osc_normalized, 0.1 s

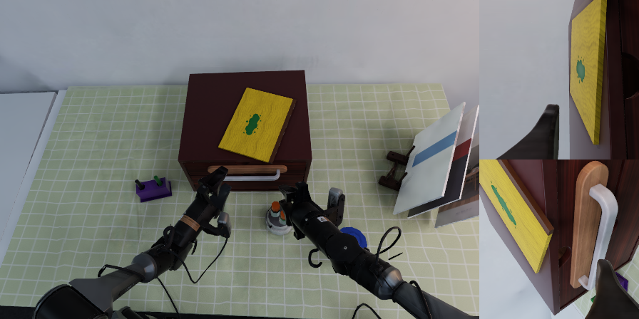R 306 -40 206, 71 48 -51, -57 -2 -82, 34. L 340 109 210, 87 -50 -5, -5 2 -100, 83. Camera 3 -11 945, 47 10 -88, 7 -99 -8

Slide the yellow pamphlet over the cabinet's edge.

[0.003, -0.002, -0.002, 0.000, 0.000, 0.000, 0.31, 0.006, -0.009, 0.005, 0.032, 0.105, -0.005, -1.00]
